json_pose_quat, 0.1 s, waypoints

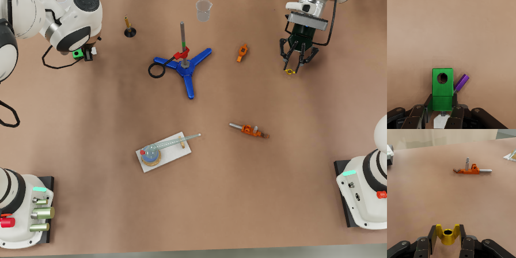R 397 -363 42, -79 32 -53, 37 93 2, 37. L 527 373 21, 18 28 -94, 96 16 23, 31. Camera -185 -6 1067, 34 0 -94, -5 -100 -2
{"right": {"position": [0.397, -0.363, 0.042], "rotation": [0.475, -0.160, -0.860, -0.098], "gripper": 0.037}, "left": {"position": [0.527, 0.373, 0.021], "rotation": [0.021, -0.624, -0.763, -0.167], "gripper": 0.031}}

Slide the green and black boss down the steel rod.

{"right": {"position": [0.396, -0.367, 0.035], "rotation": [0.476, -0.164, -0.860, -0.082], "gripper": 0.000}, "left": {"rotation": [0.023, -0.624, -0.763, -0.167], "gripper": 0.000}}
